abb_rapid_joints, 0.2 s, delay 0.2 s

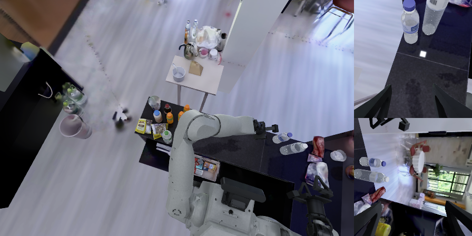R joints 23 -72 -91 155 1 -47 89, 274 -319 484, 94 0 -35, 35 0 94, 89. L joints -45 170 45 -105 123 14 11, 526 -179 229, 17 -62 -77, -97 -26 -1, 56. Camera 117 264 1340, 29 9 -95, 30 -95 0
T_ROB_R: MoveAbsJ [22.7,-71.6,-90.7,155.1,0.8,-46.9,88.6], vmax, fine, tool0;
T_ROB_R: g_MoveTo 89.5;
T_ROB_L: MoveAbsJ [-44.9,169.6,45.1,-105.0,122.7,14.1,11.0], vmax, fine, tool0;
T_ROB_L: g_MoveTo 56.3;

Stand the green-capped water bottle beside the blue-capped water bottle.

T_ROB_R: g_MoveTo 89.3;
T_ROB_L: MoveAbsJ [-40.5,162.0,41.7,-113.1,120.1,12.4,11.1], vmax, fine, tool0;
T_ROB_L: g_MoveTo 55.9;
